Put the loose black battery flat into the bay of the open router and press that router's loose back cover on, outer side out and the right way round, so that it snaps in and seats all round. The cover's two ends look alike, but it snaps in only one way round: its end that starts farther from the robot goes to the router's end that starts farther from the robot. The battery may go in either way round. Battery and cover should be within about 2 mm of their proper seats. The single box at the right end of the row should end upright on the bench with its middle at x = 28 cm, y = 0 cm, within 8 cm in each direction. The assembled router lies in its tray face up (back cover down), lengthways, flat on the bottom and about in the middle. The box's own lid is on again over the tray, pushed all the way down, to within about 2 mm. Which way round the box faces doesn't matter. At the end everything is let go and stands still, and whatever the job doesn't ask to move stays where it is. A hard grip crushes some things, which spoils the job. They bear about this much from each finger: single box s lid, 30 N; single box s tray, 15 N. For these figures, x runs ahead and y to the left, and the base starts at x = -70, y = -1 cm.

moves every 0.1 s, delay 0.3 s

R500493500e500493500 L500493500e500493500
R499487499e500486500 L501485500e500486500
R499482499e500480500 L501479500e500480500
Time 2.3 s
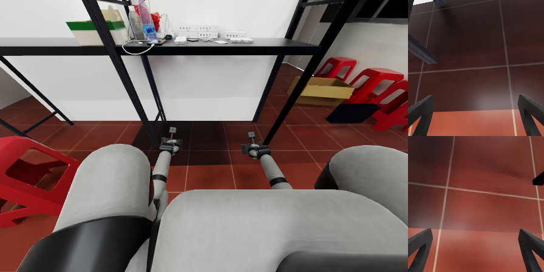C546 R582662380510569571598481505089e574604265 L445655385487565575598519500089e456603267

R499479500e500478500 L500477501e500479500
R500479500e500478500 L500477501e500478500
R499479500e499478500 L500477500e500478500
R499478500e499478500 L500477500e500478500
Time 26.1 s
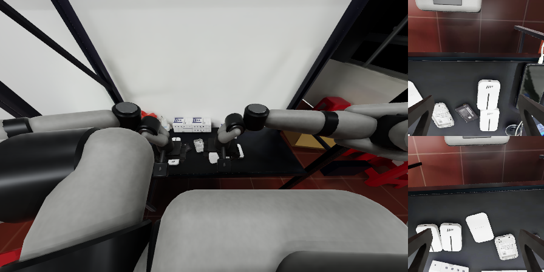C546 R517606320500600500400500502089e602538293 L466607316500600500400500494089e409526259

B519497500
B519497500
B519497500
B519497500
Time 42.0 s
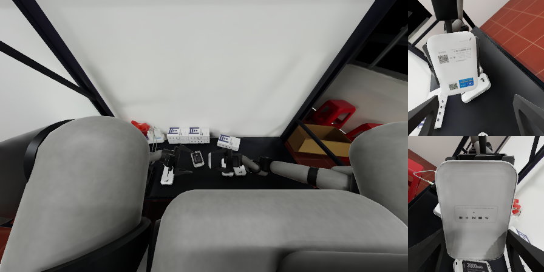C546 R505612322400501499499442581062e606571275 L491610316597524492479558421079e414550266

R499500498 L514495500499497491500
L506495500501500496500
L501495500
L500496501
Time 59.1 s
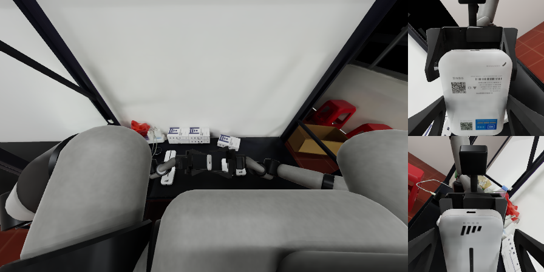C546 R506604315400500499500442582079e612570267 L506611318600501501500557418062e418565266

R500502498
hold
hold
hold
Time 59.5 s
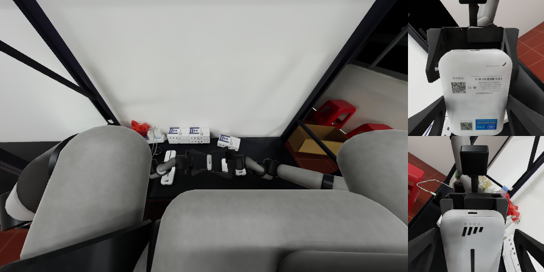C546 R505604315400500499499442582079e612570267 L506611318600501501500557418062e418565266

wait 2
R500499499500500500495
R500499500500500500495
R500499500500500500492
R500499500500500500492
R500499500500500500492
R500499500500500500492
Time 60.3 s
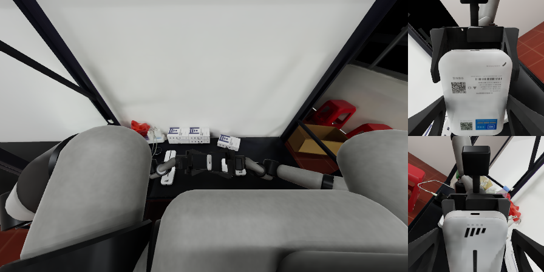C546 R505605314400500499499443582072e611570267 L506611318600501501500557418062e418565266

R500499500500500500492
R500499500500500500492
R500499500500500500495
R500500500500500500495
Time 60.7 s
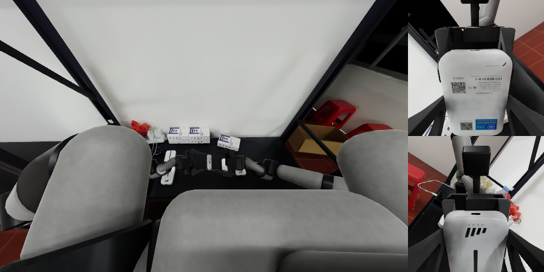C546 R505605314400500499499443582063e611570267 L506611318600501501500557418062e418565266

R500500500500500500506
hold
hold
hold
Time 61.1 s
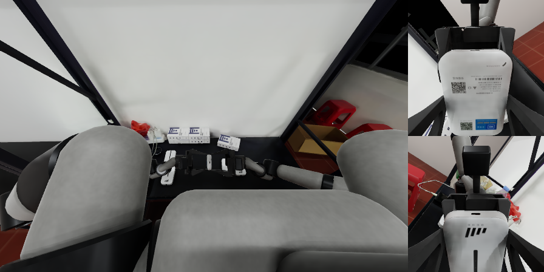C546 R505605314400500499499443582063e611570267 L506611318600501501500557418062e418565266

L500499500500500500528
L500499500500500500528
L500500500500500500518
hold
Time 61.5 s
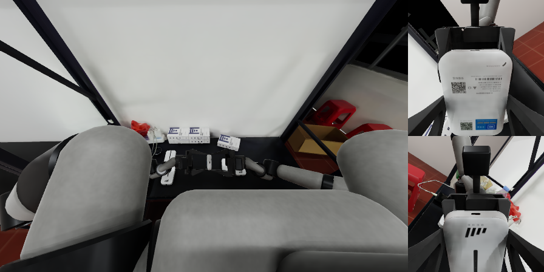C546 R505605314400500499499443582063e611570267 L506611318600501501500557418067e418565266

hold
hold
hold
R519501502499501496500 L496500505499499505500
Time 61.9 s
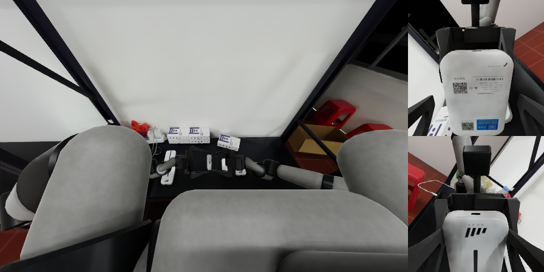C546 R505605314400500499499443582063e612569267 L506610319600501501500557418088e418564267

R538503504498503492500 L492501511499498509500
R550506508496505485500 L500502523499497517500
R548505510495506480500 L512504528498496522500
R547508511493507476500 L522499533499496524500
R548510510492507475500 L525499536499496526500
R548510511493508474500 L527500537498496527500
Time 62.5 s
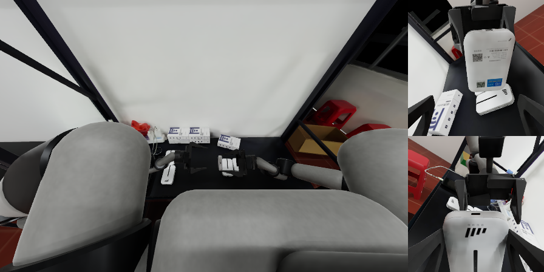C546 R519608316401515504495447585063e617557265 L505612325598517505495555417088e416558268

R548509512493508474500 L530498535498496527500
R545508512492508475500 L531500535499496527500
R544509512492508475500 L533502535499497526500
R538509511491508476500 L536509535499497526500
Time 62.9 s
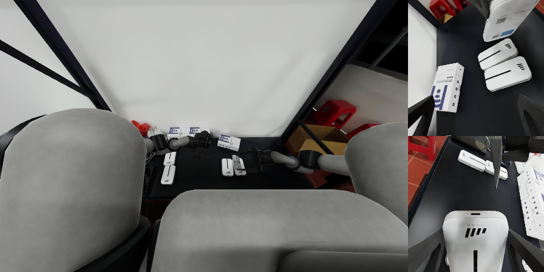C546 R538613320414549510488459591063e621538261 L513613341584553511482548414088e419552276

R534509512489508477500 L536515536499496527500
R529509512488508478500 L539519535499496526500
R526509513489508479500 L542518534499497525500
R519505513492507482500 L540519531498497524500
